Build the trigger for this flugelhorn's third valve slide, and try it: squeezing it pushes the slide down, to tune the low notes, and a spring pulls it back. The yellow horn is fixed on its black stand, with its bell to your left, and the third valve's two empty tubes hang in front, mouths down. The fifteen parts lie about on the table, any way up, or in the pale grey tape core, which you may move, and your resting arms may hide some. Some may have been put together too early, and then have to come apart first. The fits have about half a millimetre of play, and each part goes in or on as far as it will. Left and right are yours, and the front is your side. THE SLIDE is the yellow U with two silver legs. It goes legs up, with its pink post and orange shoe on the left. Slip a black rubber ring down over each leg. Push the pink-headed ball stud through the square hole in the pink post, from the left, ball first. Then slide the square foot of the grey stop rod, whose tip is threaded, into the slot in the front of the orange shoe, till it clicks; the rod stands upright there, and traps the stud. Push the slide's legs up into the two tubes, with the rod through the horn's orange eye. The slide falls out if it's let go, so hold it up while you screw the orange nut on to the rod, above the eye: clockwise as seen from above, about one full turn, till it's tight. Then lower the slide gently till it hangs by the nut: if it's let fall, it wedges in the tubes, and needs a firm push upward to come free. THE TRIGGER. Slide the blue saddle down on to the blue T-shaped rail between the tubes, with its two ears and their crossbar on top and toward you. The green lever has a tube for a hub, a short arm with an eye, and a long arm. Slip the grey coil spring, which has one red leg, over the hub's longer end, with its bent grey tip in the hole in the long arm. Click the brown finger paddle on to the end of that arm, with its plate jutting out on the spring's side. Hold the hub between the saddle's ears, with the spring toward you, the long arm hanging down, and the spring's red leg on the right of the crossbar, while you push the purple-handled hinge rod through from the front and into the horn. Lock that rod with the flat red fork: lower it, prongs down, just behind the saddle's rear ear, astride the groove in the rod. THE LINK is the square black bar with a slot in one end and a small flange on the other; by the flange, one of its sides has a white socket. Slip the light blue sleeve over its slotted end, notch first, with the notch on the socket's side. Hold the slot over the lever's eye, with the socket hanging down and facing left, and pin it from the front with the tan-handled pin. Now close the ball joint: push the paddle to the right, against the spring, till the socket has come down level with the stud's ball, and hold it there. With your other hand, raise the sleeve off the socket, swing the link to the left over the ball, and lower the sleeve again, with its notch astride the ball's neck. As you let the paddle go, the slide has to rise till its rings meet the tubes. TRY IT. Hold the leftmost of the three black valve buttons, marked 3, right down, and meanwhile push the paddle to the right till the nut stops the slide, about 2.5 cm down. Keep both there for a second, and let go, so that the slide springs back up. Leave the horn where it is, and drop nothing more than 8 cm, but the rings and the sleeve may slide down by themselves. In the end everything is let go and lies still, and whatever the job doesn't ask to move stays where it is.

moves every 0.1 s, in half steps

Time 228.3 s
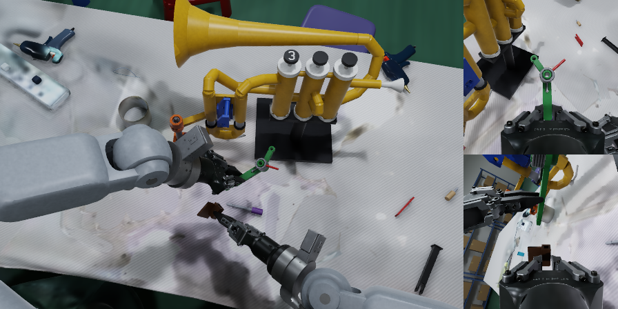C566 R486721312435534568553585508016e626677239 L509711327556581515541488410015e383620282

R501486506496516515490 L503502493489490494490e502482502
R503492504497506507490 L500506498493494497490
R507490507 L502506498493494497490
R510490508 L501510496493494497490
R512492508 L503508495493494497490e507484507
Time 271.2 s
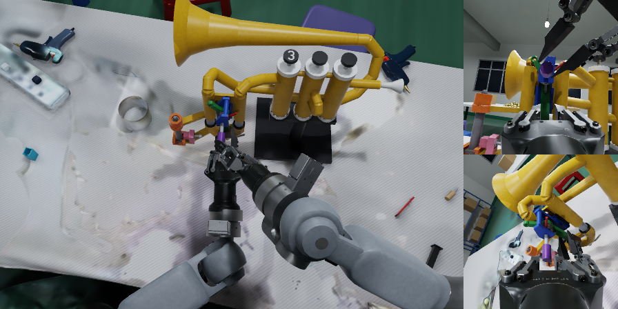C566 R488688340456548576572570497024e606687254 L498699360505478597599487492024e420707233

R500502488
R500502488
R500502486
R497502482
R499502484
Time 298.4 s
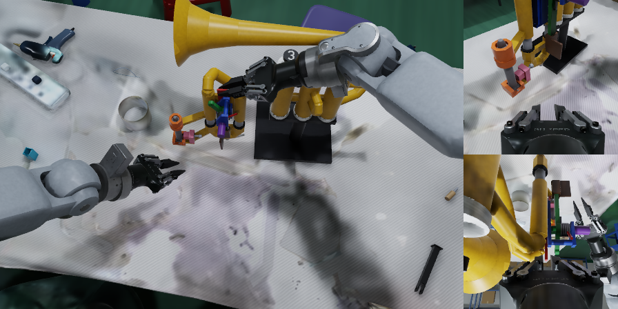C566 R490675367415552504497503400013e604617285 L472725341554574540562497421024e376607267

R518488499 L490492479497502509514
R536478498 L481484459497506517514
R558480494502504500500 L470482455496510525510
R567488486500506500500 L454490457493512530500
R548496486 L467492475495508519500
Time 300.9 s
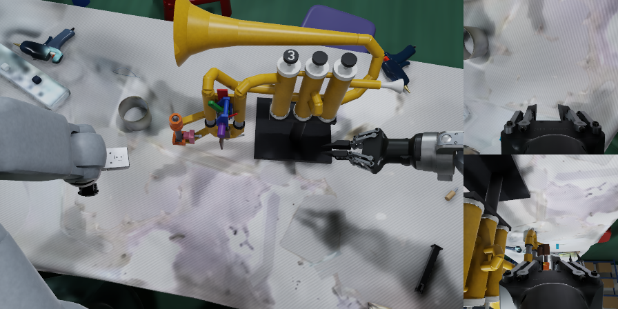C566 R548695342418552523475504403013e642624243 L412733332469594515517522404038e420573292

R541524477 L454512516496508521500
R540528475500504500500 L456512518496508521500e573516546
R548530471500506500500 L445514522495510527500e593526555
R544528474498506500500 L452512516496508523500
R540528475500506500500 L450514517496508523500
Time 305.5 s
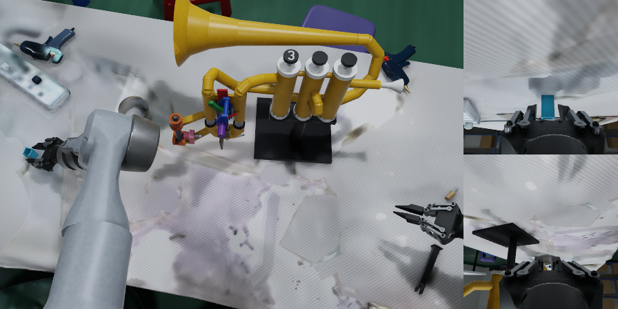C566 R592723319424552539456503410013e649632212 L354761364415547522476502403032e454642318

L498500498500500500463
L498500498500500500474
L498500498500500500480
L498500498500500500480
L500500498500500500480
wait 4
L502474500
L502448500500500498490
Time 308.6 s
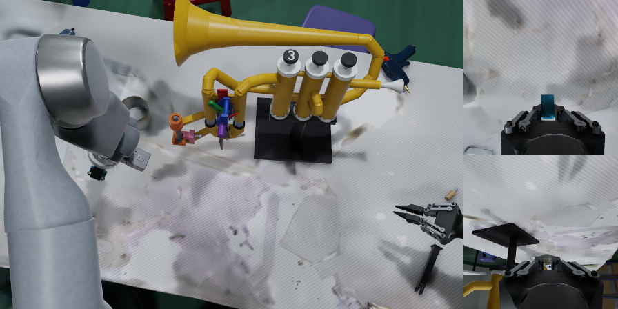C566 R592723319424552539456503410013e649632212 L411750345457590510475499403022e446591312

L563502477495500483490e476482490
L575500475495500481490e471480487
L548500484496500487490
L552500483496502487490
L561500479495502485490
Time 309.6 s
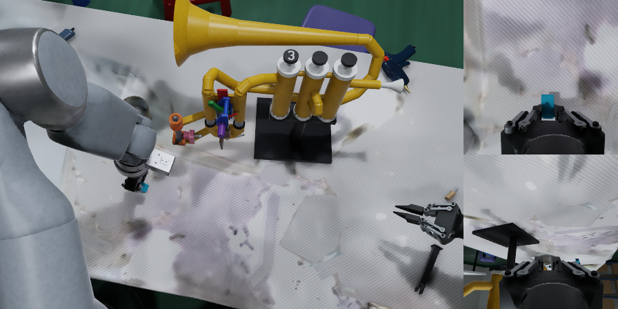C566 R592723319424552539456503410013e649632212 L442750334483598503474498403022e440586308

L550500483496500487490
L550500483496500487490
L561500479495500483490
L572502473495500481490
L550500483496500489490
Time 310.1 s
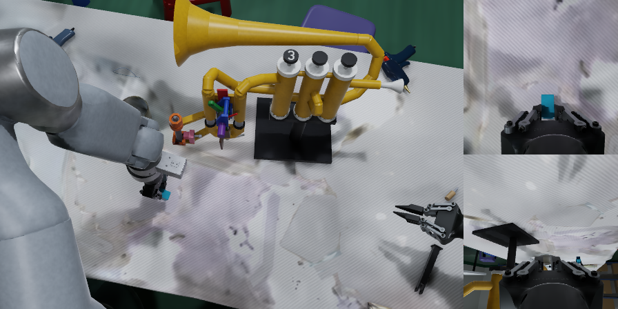C566 R592723319424552539456503410013e649632212 L456750329496600499474498404022e437586308

L552502483496502489490
L563502477495502483490
L572504473494500479490e480514503
L548502482496500487490
L550502481496500487490
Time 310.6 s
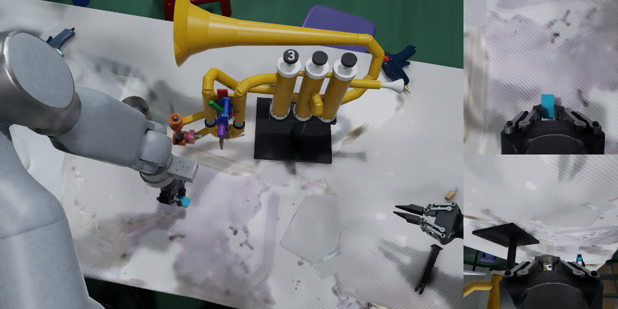C566 R592723319424552539456503410013e649632212 L470750324509599495473498404022e434588308

L563504479493500483490
L572506473493500481490
L548502486496500487490
L548504486496500487490
L561506479495500481490
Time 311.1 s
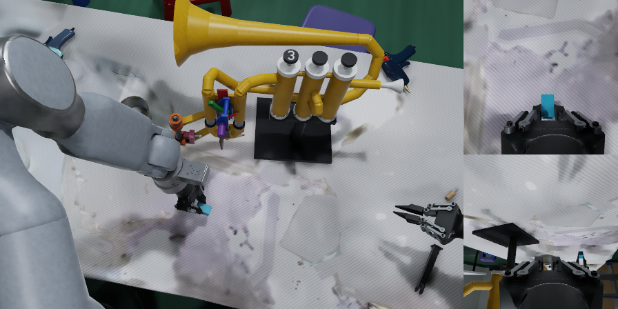C566 R592723319424552539456503410013e649632212 L485751319524597490472497404022e433593310

L573506477494500479490
L546506486496500487490
L541510489495500485490
L541516491495500483490
L537518490495500485490
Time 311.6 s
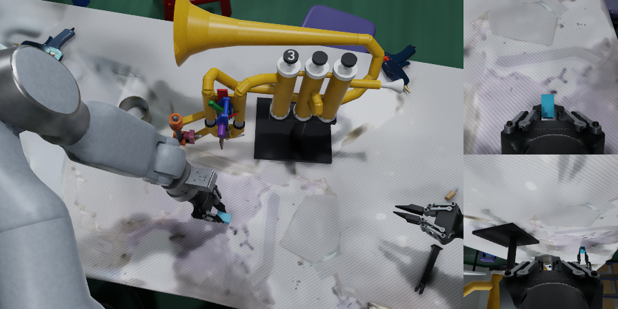C566 R592723319424552539456503410013e649632212 L497753314538591485471496404022e431600312

L533514494498500486490
L520508499498500490490
L508512501
L503516504
L502516502
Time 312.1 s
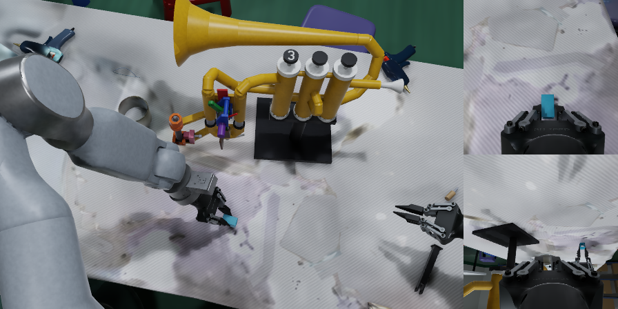C566 R592723319424552539456503410013e649632212 L500757313543589484472496404022e431605314

L505512503
L504512501
L504512501
L504512501
L505508503
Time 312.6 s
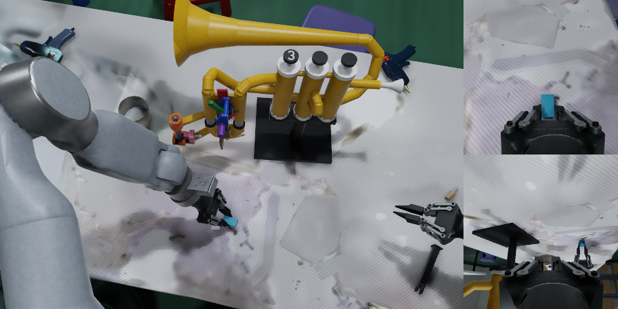C566 R592723319424552539456503410013e649632212 L500760313543589484472496404022e432608314

L502504502
hold
L504500501
hold
hold
hold
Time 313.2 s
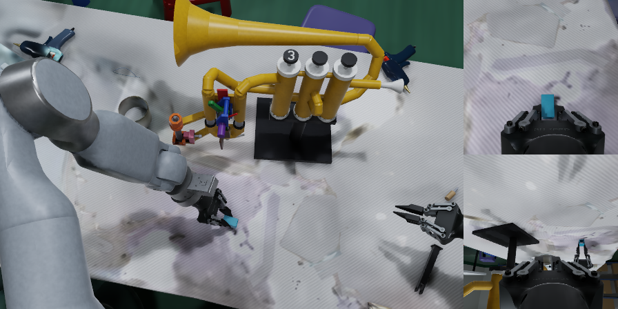C566 R592723319424552539456503410013e649632212 L501760313543589484471497404022e432608315

hold
L500504500
L498510498
L498508498
hold
hold
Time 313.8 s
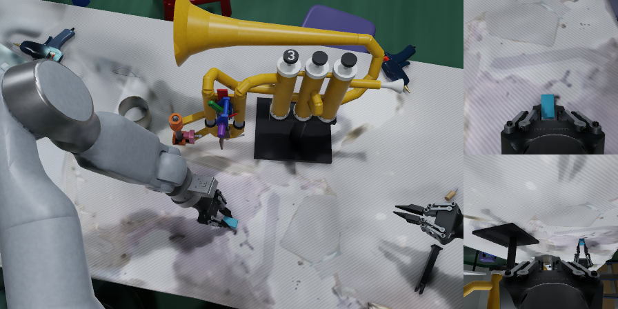C566 R592723319424552539456503410013e649632212 L501761313543589484471497404022e432609315

hold
hold
L498500500500500500514
L498500500500500500513
L498500500500500502512
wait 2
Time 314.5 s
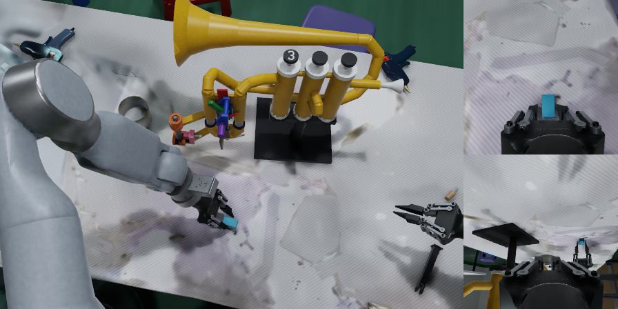C566 R592723319424552539456503410013e649632211 L501761313543589484471497404034e432609315

hold
hold
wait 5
R501502496496510499518 L498490500
R505504493494518499518 L494478503
R507506483492526499512 L492464503
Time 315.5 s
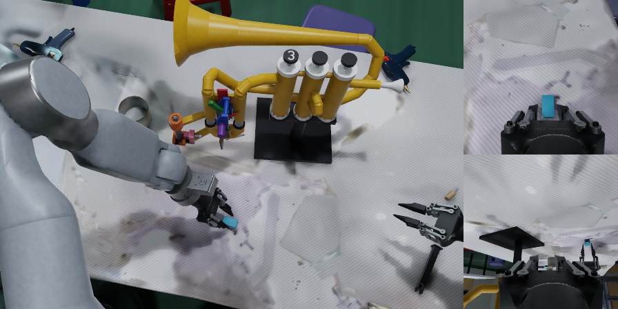C566 R594724318429554545447501415029e649631207 L500758314542589484471497404034e431606314

R510510476488530500500 L488458502
R509512468486532500500 L485458505500496500500
R509512470488532500500 L481460507500494502500
R509512468488532502500 L478464512499494506500
R510514466488532502500 L477466518501494506500
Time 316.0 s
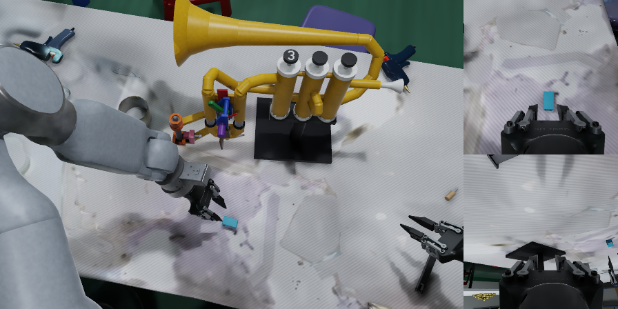C566 R600727313444560557426494433030e648629193 L496749316541590486474496403034e427598310

R512516465488532500500 L474470523501494506500
R512516465486532500500 L471472519501494506500
R510516466486532500500 L472472523501494506500
R510516466488532500500 L470472524501492506500
R510516464488532500500 L470474526501492506500
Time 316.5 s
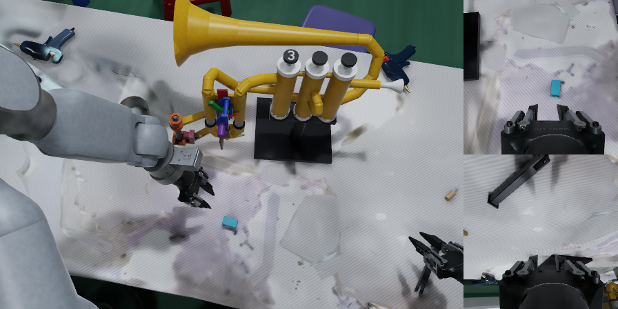C566 R608732304466568565408489463030e645626182 L488741323536593489481496402034e424590305

R512516463488530500500 L472474523501492506500
R510516466488530502500 L470474526501492508500
R512518465488532502500 L470474527501494506500
R510518466486532500500 L470476527501494506500
R510518466486532500500 L469476530501492508500
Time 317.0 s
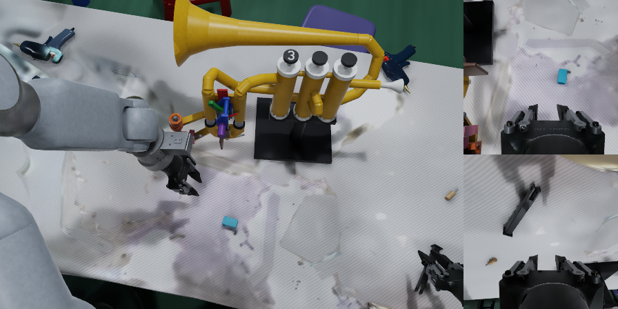C566 R615737295486575564401487494030e643624177 L480735329530595492487496401034e422584301

R509514468488532500500e503492508 L471476529501492508500
R510516466488532500500e504492511 L471476529503492506500
R505516471488528500500 L469476530503492506500
R504514477490526502500 L472480525501492506500
R500508486494518501500 L481486520501494506500
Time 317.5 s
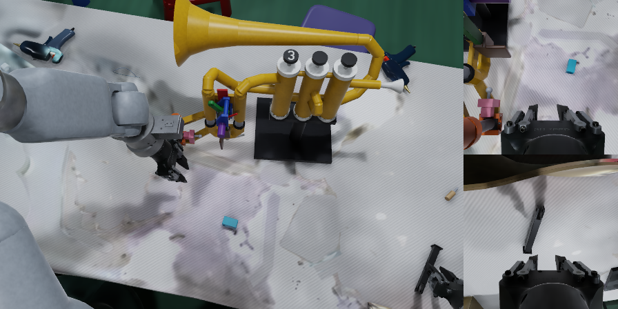C566 R620741287504581558403488523030e644624179 L473730336525597495494497400034e421580298

R498508486494514501500 L484488515501496506500
R500508486492514501500 L486488513501496504500
R498506490494514501500 L486490515501496504500
R497504494496512501500 L488492512501496504500
R495504495496508501500 L492494510
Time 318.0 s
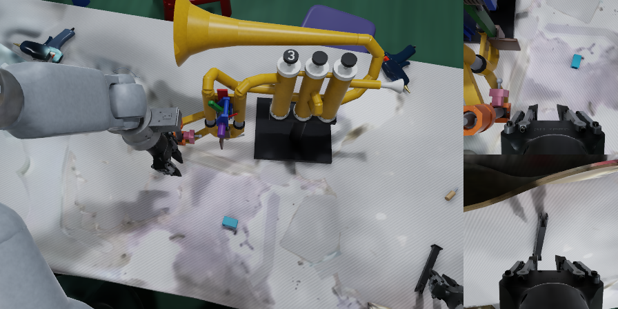C566 R622743283511584552407490536030e645625182 L470727338522598497498497400034e422578297

R497502494496510501500 L497496505
R499504494496514501500
R499504494494516499500
R497504494494514499500
R492500503
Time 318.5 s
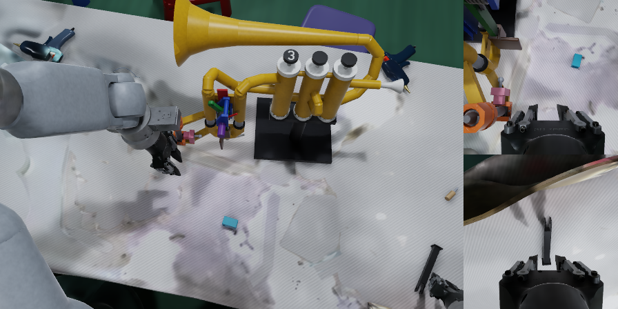C566 R623744280519587546413493548030e646627186 L470727339521598497498497400034e422578297

R493498505
R496498503
R496498503
R496498503
R496498503
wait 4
R501528508
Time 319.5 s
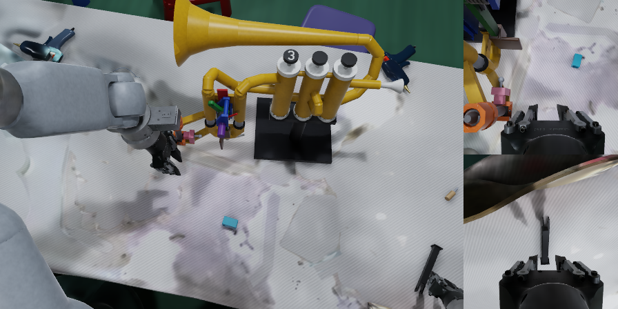C566 R622744281518586547413492548030e646627188 L470727339521598497498497400034e422578297

R502550514
R506558509
R506536501
R507528503
R508526509
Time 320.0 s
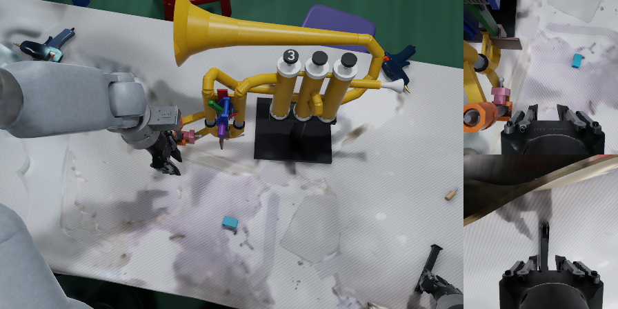C566 R623753284518586547413492548030e648631197 L470727339521598497498497400034e422578297

R508526509
R509522507
R507520503
R507518503
R504518501
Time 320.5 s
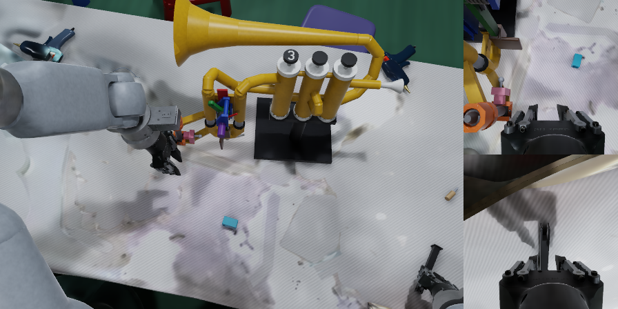C566 R624758287518586547413492548030e648633201 L470727339521598497498497400034e422578297

R507516503
R505516503
R504510501498500500470
R504506497498500502470
R504502497500500500481
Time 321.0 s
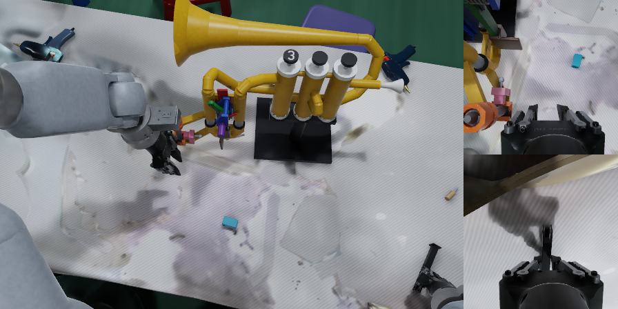C566 R624760288517587546413492548015e648634203 L470727339521598497498497400034e422578297

R506502497500502500486
R506502497500502500486
R504502497500500500486
R504502497
R504502497
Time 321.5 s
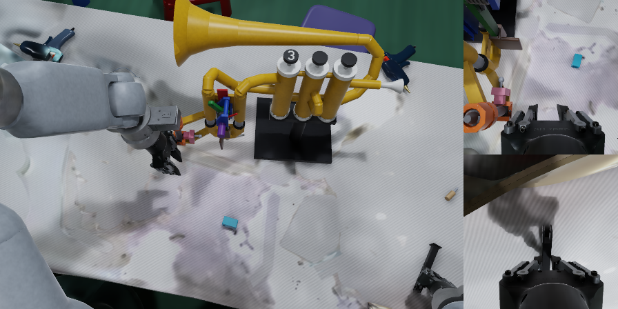C566 R624760288517587547413491548015e648634203 L470727339521598497498497400034e422578297

R504502497
R504502497
R504502497
R502502498
hold
R502502498
R502476498 L492480503504498497500
R502450498 L487460506505496495500
R484442515501506516490 L479444506510494490500
R468452526501510528490 L474438502516494487500
R478464526501506520490 L480456499512496490500
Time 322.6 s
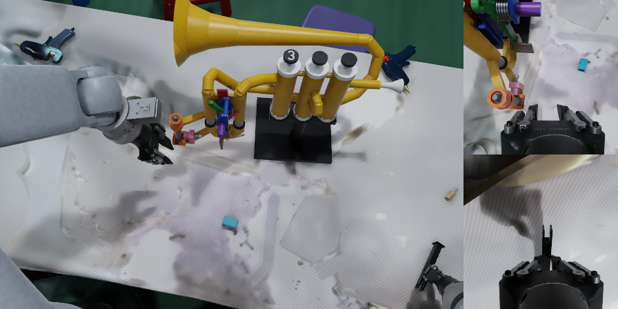C566 R622752288509589544417483552015e648630195 L466715342528596507502507400034e412572285

R469464530500506524490 L487466494512494488500
R456458536500510533490 L485462496517492483500
R454450551502512532490 L486466490519492480500
R454452549500512533490 L494474487517492481500
R467468534501506520490 L498488486510496486500
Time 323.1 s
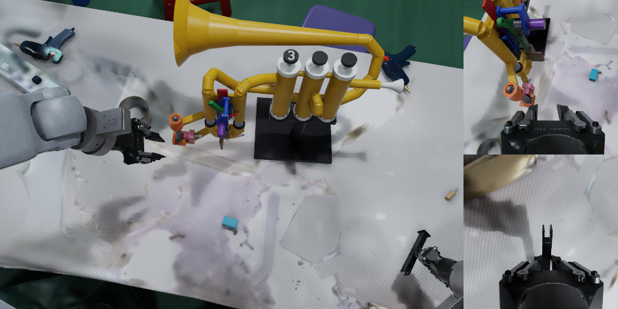C566 R611745294489591541429464561015e648629194 L464706342540589523510520403034e399571271

R468468536501504520490 L504494485510496486500
R452466537499508529490 L506492489515494483500
R468468538501506520490 L507496484510496488500
R463470535499506520490 L511498484510496486500
R452464539499508529490 L518494487515494481500
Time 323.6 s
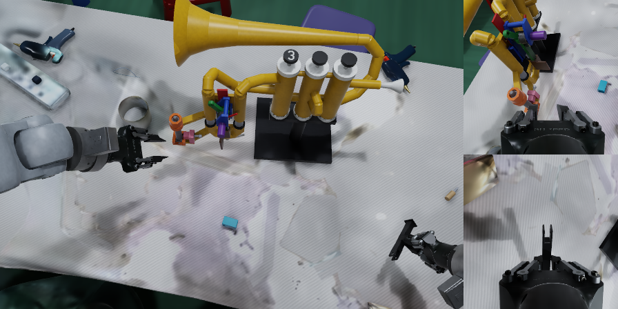C566 R600738301472587541444451567015e648629197 L466703341550579536518531407034e391574264

R462468537501504520490 L513502481508496486500
R465470534501506520490 L521502482508496486500
R450464537499508529490 L527498489515494483500
R461470533499506520490 L523504482510496486500
R463470535499506520490 L528502483509498484500
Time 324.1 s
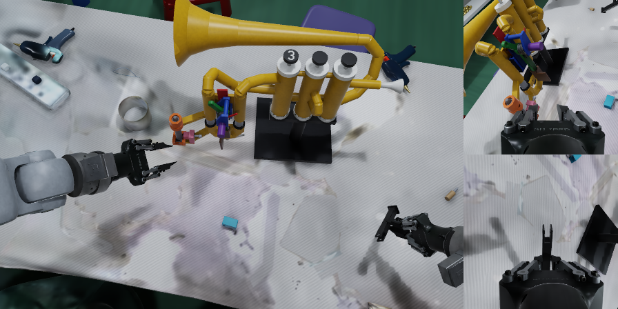C566 R590732308457580542460442571015e649630202 L471702339558567546526539411034e385581261

R450464539499508527490e501516520 L534498488513496481500
R461470535501506520490e501516516 L528504483508496486500
R458474530500506522490 L532504484510496486500e471550497
R449468535499508529490 L539502489513496481500e465570498
R459472532499506520490 L534504484507496484500
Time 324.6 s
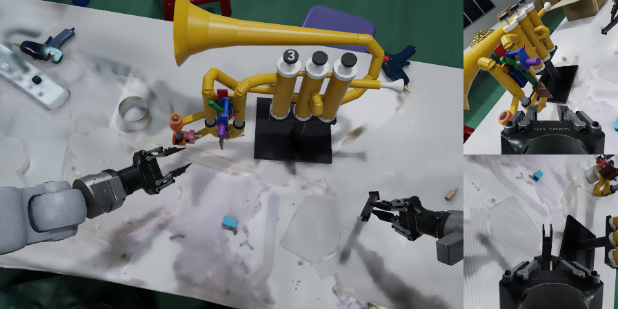C566 R578725316444570544480436574015e649633207 L479701337564553555535544417034e378594260

R458474530498506521490 L534500488509496484500
R450466537499508529490 L545500490515496481500
R459472532500506522490 L537502490509498484500
R460476529499506520490 L539498493509496484500
R449468535499508529490 L548492498515496481500
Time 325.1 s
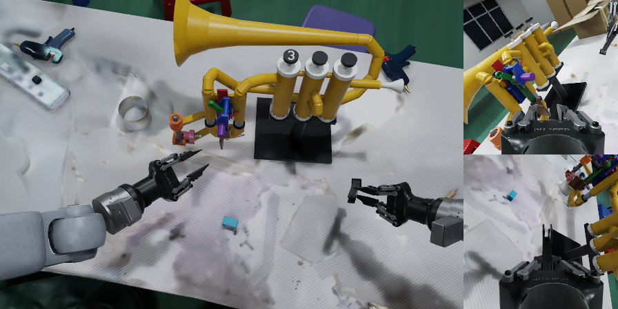C566 R569719322434559547497435576015e649635212 L487700337568539562543548423034e373610259

R458474528500506522490 L537498493509496484500
R460474527498506521490 L535496500510494486500
R447466536497508529490 L547492502515494483500
R456472530500506522490e496524521 L538496497509496484500
R458476528500506522490e493526519 L537496502509496484500
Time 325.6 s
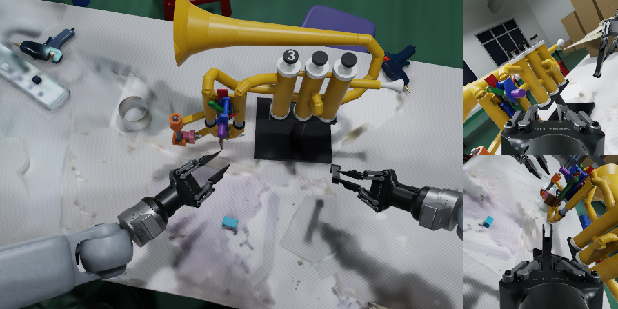C566 R556712330426543552519439577015e647639219 L499698336570520568553549431034e371642250

R449466535497510529490 L549494504515496481500
R458474526498506521490 L538502499510496486500
R460474525500506522490 L538502506510496486500
R451468535499510531490 L550496508515494481500
R457478524500504522490 L537504504507496484500
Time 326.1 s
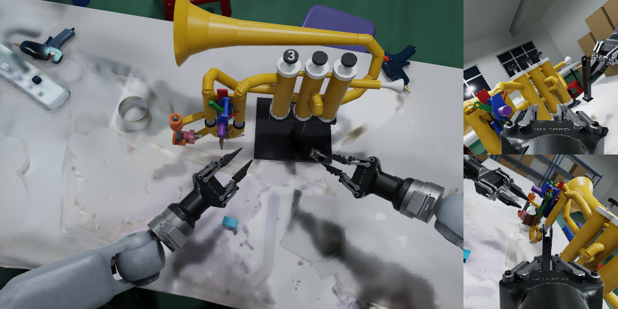C566 R546706338422527557537447576015e646644224 L510696337570502572562549439034e378668243

R457476524498506523490 L540508509510496486500
R455466534497510529490 L551504515517494483500
R459476519499504520490 L539512505508496486500
R471482517501504516490e490528512 L529518513505496491500
R475480519499506518490e488530510 L531512517508498490500
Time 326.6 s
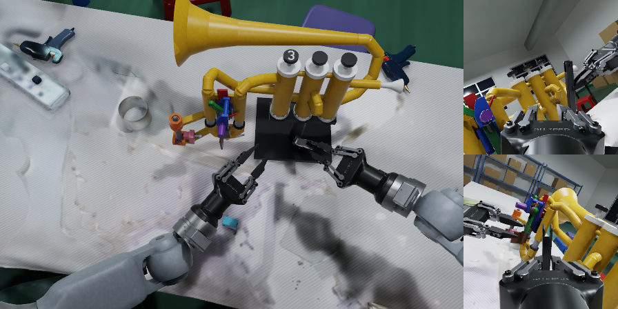C566 R536700344422512562552457574015e643651230 L520697340566486574570547446034e391686241

R470480515499504518490 L533518515507498491500
R476482514500504514490 L523518516505498493500
R482484511500504512490 L520512509503498495500
R483486509500502512490 L514506508
R485488509500502512490 L513500506
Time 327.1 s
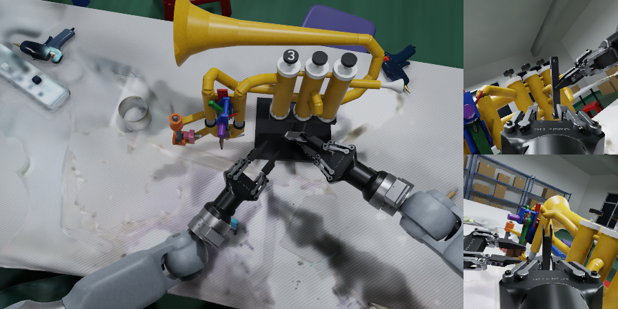C566 R531697347424504564559465572015e641655232 L525700344564481574573545449034e399693242

R485488509500504512490 L511498506
R487488506500504512490 L511498506
R485488507500502512490 L511500506
R487488508500502512490 L511498504
R489488506499502508490 L511500502
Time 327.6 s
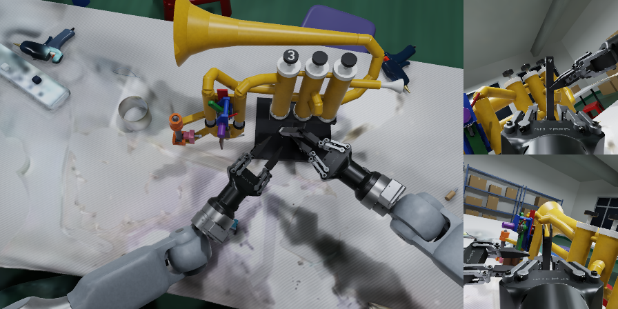C566 R529696348426497567565471571015e639658234 L527699346564481574573546449034e400694243

R492492503 L508500499
R494492501 L506502497
R492492499 L504502497
R494492501 L504502497
R494492499 L506500497
R496494499 L506500497
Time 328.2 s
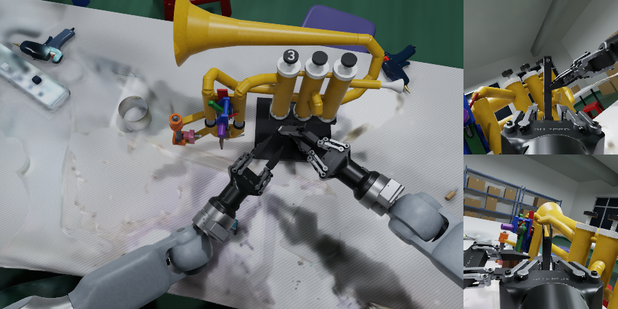C566 R528695349426497567565472571015e639659234 L527699346564481574573546449034e401695244

R496496501 L504500497
hold
hold
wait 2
L510496512
L518492523
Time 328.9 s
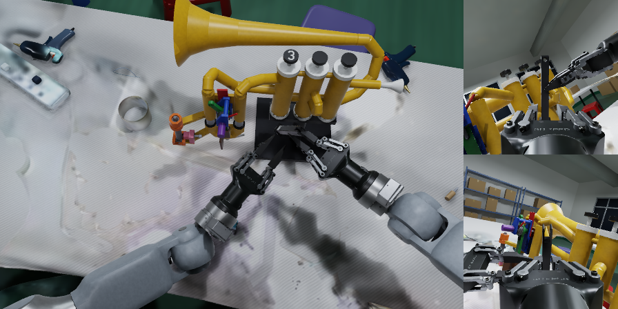C566 R528695349426496567565472571015e639659234 L529698347564481574573545448034e402695244

L519488527
L516494522
L513496516
L508498513
L506498511500500498500
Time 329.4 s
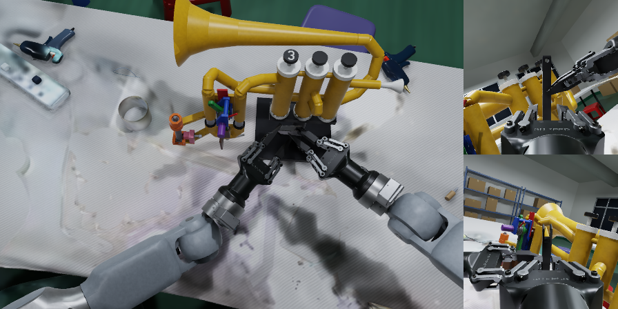C566 R528695349426496567565472571015e639659234 L533696352564481574573545449034e406698248

L506498511
L508498509
L508496509
L506498509
L503500506500500500466
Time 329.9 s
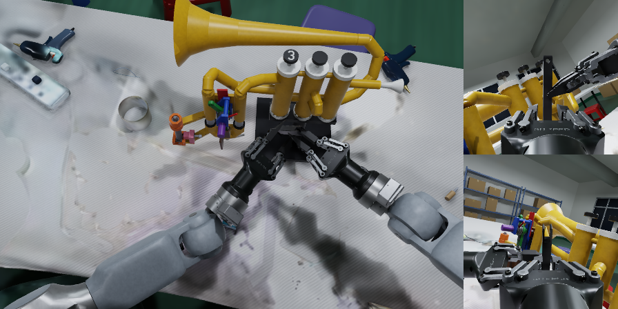C566 R528695349426496567565472571015e639659234 L535695354564480574573544449029e408698249

L500502502500500500466
L500502500500500500477
L500502500500500500486
L500502500500500500486
L500500500500500500486
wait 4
R500500500500500500514
R500500500500500500510
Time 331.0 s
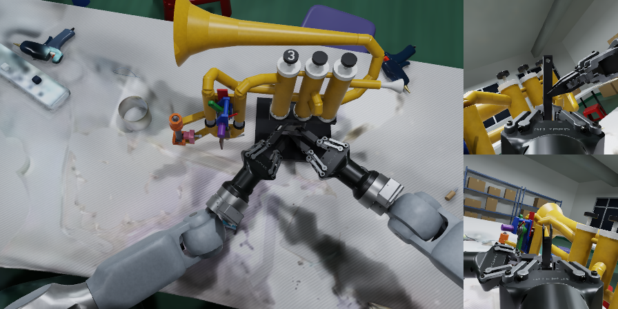C566 R528695349426496567565472571019e639658234 L535696354564480574573544448015e408698249

R500500500500500500507
hold
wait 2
R521500482 L496488501
R542500462 L496476501
R538504451507492493514 L490460500
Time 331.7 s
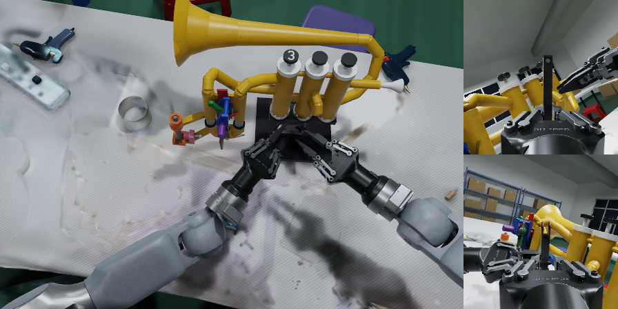C566 R533694344425496566564470571025e641657230 L534693354564481574573544448015e407698249

R515504447516482485514 L486452498
R494506454519478482510 L479448496
R484508464521478482500 L479450494
R472512468521478482500e493514505 L477452494
R466514469521478482500e492520510 L474454492
